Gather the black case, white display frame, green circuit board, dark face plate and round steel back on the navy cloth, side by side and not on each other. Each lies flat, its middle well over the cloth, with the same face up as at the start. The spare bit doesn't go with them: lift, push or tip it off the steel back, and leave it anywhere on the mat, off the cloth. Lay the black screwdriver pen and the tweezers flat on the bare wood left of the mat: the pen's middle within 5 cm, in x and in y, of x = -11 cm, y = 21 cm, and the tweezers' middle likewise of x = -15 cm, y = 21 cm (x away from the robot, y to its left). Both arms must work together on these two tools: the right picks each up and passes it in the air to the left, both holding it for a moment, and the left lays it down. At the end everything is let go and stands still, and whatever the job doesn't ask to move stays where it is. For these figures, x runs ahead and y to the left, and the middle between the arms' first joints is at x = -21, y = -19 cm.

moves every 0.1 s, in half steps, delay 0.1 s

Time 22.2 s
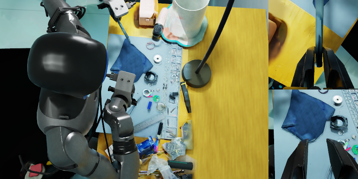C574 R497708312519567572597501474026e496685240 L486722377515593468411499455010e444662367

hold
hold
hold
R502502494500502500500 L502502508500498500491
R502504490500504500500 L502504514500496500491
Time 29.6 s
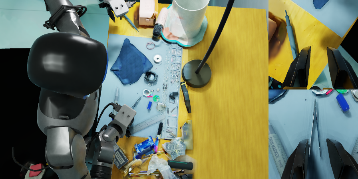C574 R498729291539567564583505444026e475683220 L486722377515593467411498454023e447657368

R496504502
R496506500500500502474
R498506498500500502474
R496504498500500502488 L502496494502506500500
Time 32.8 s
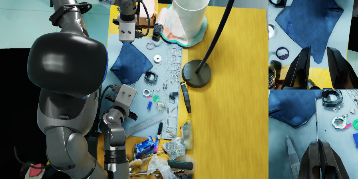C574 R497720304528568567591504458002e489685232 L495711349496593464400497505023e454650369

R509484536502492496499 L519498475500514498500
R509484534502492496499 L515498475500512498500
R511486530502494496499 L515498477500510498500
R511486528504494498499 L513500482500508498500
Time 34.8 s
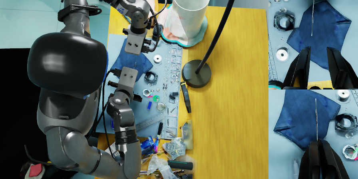C574 R498717318519569570596502472002e497684245 L501711339489593465403497523023e466649369

R511484516504498496499 L510496494
R511484516506500496499 L510496494500504496500
R509484518506500498499 L510498494
R509484516 L508498496
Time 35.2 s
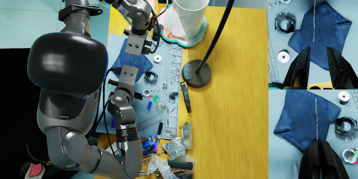C574 R498717319518569570597501474002e498684246 L502711338488593465403497525023e468649369

R508484512 L506496498
R510484510506500496499 L506496500
R508484510506500496499 L506496500
R508484510 L506496498
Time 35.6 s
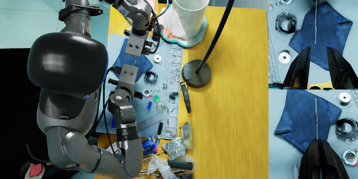C574 R498717320518569570597502474002e498684247 L502711337489593465403498525023e468649369

R510484510 L504498498
R508486508 L502498500
R504492506
R502496504
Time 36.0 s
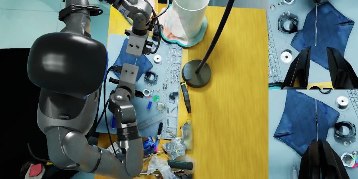C574 R499715320519568571597501474002e499684247 L503711337490593465403499525023e468649369

hold
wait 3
L502504498
L502510496
L502512494500502500500
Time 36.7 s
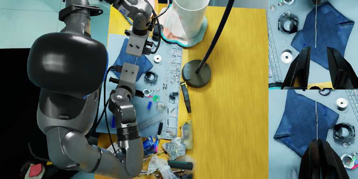C574 R499715321519567572597501474002e499684247 L503711337489593465403499526023e468649369

L502514496
L502512496
L500512498
L500510498502502502500
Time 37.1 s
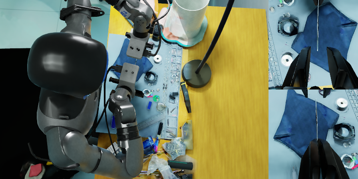C574 R499715321519567572597501474002e499684247 L503713336489593465404499527023e470649369

L500510500
L502508500
L500508500
L500508498
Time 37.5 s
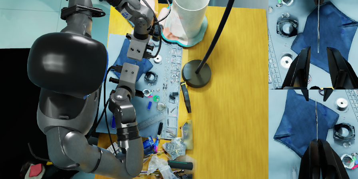C574 R499715321519567572597501474002e499684247 L503714336488593466404498528023e472649368

L498510498
L498510498
L498510500
L498510500
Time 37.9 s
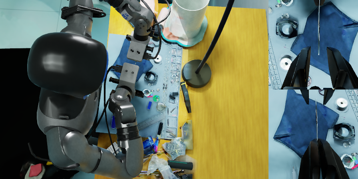C574 R499715321519567572597501474002e499684247 L503715335488593466404498528023e473649368

L498510500
L500510498
L500508500
L498506502
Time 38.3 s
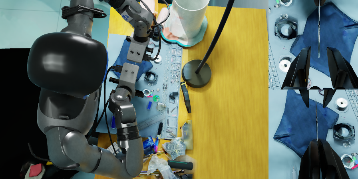C574 R499715321519567572597501474002e499684247 L503717334488593466404498528023e474649368

L498502502
L498502500500500500477
L500502502500500500477
L500502502500500500491
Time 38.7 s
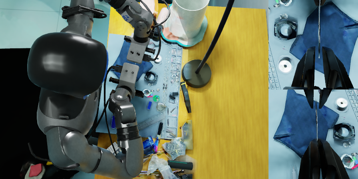C574 R499715321519567572597501474002e499684247 L503717334488593466404498528006e474649368

hold
hold
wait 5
R500500500500500500525
R502502500500500500525
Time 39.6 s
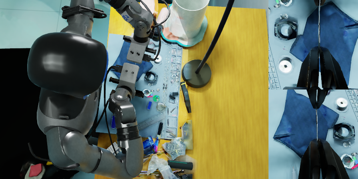C574 R499715321519567572597501474005e499684247 L503717334488593466404498528002e474649368

R502502498500500500517
hold
R502494494
R500484492
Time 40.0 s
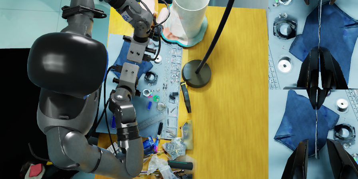C574 R499715321519566572597501474025e499683247 L503717335488593466404498528002e474649368

R496468488
R493460484
R496472488
R496488494
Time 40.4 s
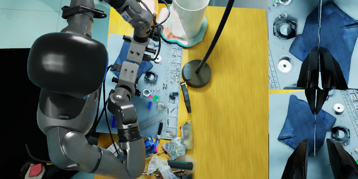C574 R499709320519566573597500475025e500682247 L503717335488593466404498528002e474649368

R498500496
R500502496
R500502496
hold
L502500510500496498499e492500502
L507500542502482498499e476502507
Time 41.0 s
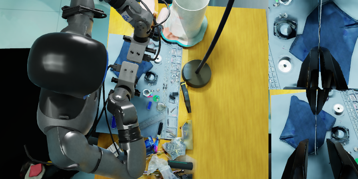C574 R499708319518566573597501475025e501681246 L503717335488593466404498527002e473649368

L511500584504464496499e452506510
L498504624504446496499e432512512
L473510647504436498499e418518509
L443516654502434502499e416522501
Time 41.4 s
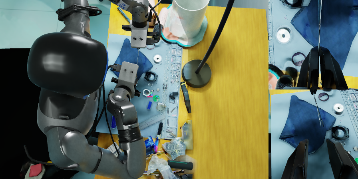C574 R499708319518566572597501475025e501681246 L505717350501594466400502502002e464650369

L421522639500436504499e420528495
L404528613496444506499e430528488
L405528581496456508499e444526488
L430522549496472508499e466516489
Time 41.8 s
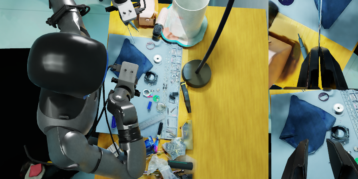C574 R499708319518566572597501475025e501681246 L492720373515593467407502463002e450655369

L459512521498488506499e484506495
L480506507
L488504500
L490504500
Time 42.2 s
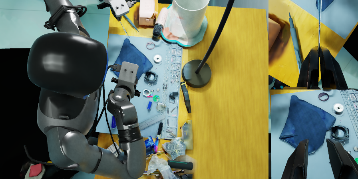C574 R499708319518566572597501475025e501681246 L487721377517593467411500455002e447657368

L490504500
L490504500
L492502502
L494500500
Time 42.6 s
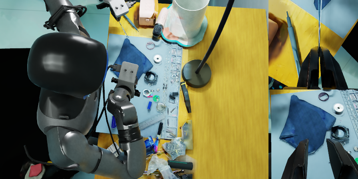C574 R499708319518567572597501475025e501681246 L486722377516593467411499455002e446657368

L496500502
hold
hold
hold
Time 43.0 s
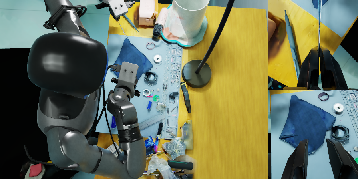C574 R499708319518567572597501475025e501681246 L485722377515593467411499455002e446657368

L498502510
L495504518500498500499
L489508526500496502499
L487508530500496502499
L487508532500496502499
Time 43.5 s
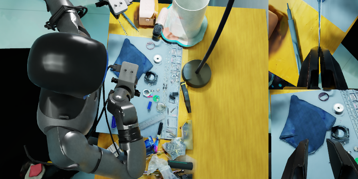C574 R499708319518567572597501475025e501681246 L485722381517593468411500454002e447659368

L485508531500494502499
L485508531
L485510531500496502499
L485510533500496504499
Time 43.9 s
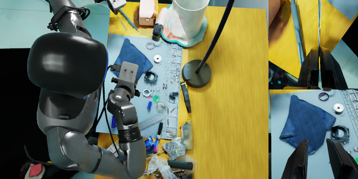C574 R499708319518567572597501475025e501681246 L484724386518593468413500451002e450662368

L483510529500496504499
L481516523500496506499
L483522517
L484520511
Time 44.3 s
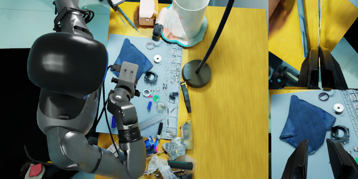C574 R499708319518567572597501475025e501681246 L483726391520593469414501449002e454667369

L484520507500500506499
L486522502500502506499
L490518500
L488512500502502506499
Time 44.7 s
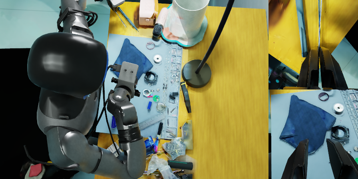C574 R499708319518567572597501475025e501681246 L482729392520593468414501448002e457671368

L490508500
L496504500500502502522
L500502500500500502522
L496500502500500504514
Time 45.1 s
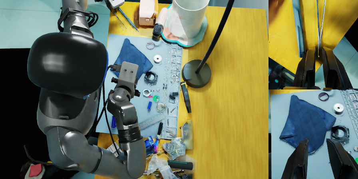C574 R499708319518567572597501475025e501681246 L482730392519593469414500449015e458672368

L496500500
hold
hold
hold
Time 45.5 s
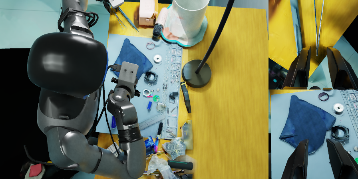C574 R499708319518567572597501475025e501681246 L481731392517593468414499448022e458672368

hold
hold
L500486500
L500474500
L508456500
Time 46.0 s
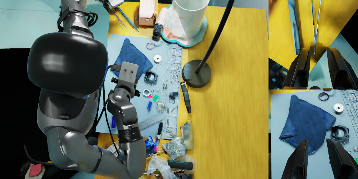C574 R499708319518567572597501475025e501681246 L479729392515594469414496449022e457671369

L516444499500500494500
L518458499500500492500e492458504
L520478497500500490500e502478502
L512496498500498492500
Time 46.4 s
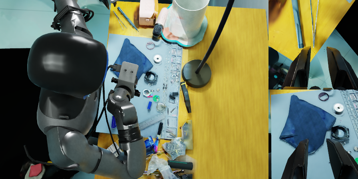C574 R499708319518567572597501475025e501681246 L480722392515594469414497449022e454664369

hold
hold
hold
hold
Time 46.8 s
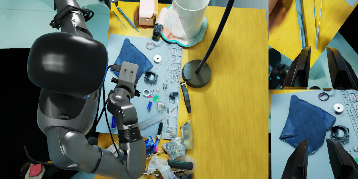C574 R499708319518567572597501475025e501681246 L481722392517594469414499449022e454663369

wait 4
R500500502e500500502
R502502506502498500500e502496504
R504504514502496500500e506492506
R507506522504492498500e512486510
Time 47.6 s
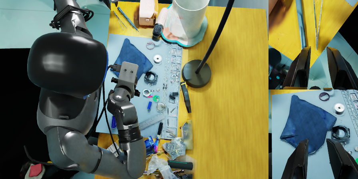C574 R499709320517566573597502475025e501681247 L481722392518593469414499449022e453663369

R513508526504490494500e514482512
R511510532506484494500e517478515
R515510535506480490500e519474517
R517512535506474488500e521470521
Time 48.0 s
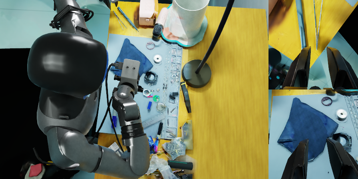C574 R500710324513564575599499483025e503677248 L481722392518593469414499449022e453663369

R517512533503468484500e519466521
R517516529501462480500e519464523
R517518523499456474500e517462525
R518522511495450470500e517460523
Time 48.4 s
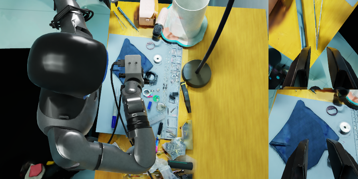C574 R503712329503563578599490504025e507671252 L481722392518593469414499449022e453663369

R518524499489444468500e515458523
R519528485483440467500e513456524
R527534467475438465500e509456524
R532536451467436465500e507458524
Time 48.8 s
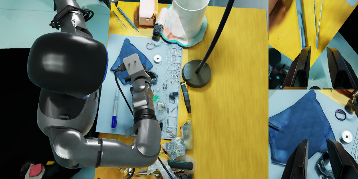C574 R505717328487569571588475540025e509664257 L481722392518593469414499449022e453663369

R542536436459438463500e505458522
R553532422453442464500e503460522
R561524412449446464500e501462520
R569514408447452466500e499464518
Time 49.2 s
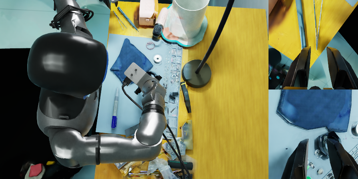C574 R510722317480587545560475576025e510656261 L481722392518593469414499449022e453663369

R571506409449460468500e499468516
R571498415453468472500e498472514
R565490428459474475500e498478512
R556486442467482479500e498482508
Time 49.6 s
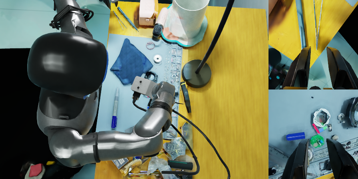C574 R520723303488598513536492593025e510651263 L481722392518593469414499449022e453663369

R543488462479490485500e498488506
R529492479490496490500e498492504
R522492491496500492500
R520492495498502494500
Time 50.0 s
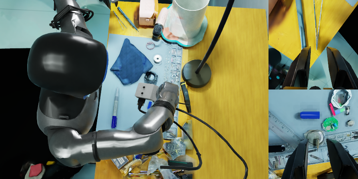C574 R524723297492600502529501596025e510650264 L481722392518593469414499449022e453663369

R518492497498502494500
R518494497498502494500
R516494497498502494500
R514494498
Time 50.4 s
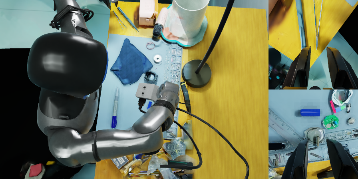C574 R525722297493600501529501596025e510649264 L481722392518593469414499449022e453663369

R508496498
R506498498
hold
hold
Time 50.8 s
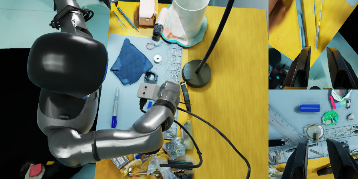C574 R526722297495600500529501596025e510649264 L481722392518593469414499449022e453663369

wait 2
R500506500
R502514502500498500500
R504522502500496500491
R502528500500496502491
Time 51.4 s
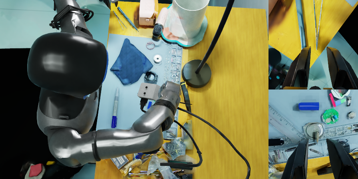C574 R527723297495600500529501596024e510650265 L481722392518593469414499449022e453663369

R502520500500498500494
R500518500
R498518500
R498518498
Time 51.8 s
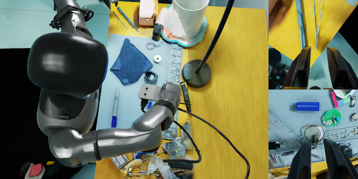C574 R527726297495600500528501596017e510653266 L481722392518593469414499449022e453663369

R498514500
R498510500
R496508500
R496506498
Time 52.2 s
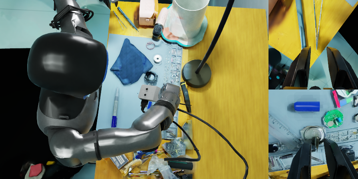C574 R527728297496600500529501596017e510654266 L481722392518593469414499449022e453663369

R494506500
R494506500500498502493
R494506500500498502493
R496504500
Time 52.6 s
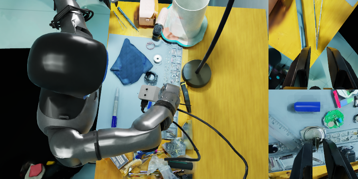C574 R527728297495600500528501596012e510655266 L481722392518593469414499449022e453663369

hold
hold
hold
R500500500500500500490
R500500500500500500490
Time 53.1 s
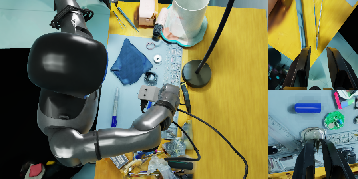C574 R527728297495600501528501596007e510655266 L481722392518593469414499449022e453663369

hold
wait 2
R500490498
R500482500
R500462500
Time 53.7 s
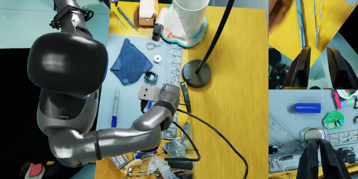C574 R527728297495600500528501596005e510654266 L481722392518593469414499449022e453663369

R500444504
R498458506
R494482506
R498494506
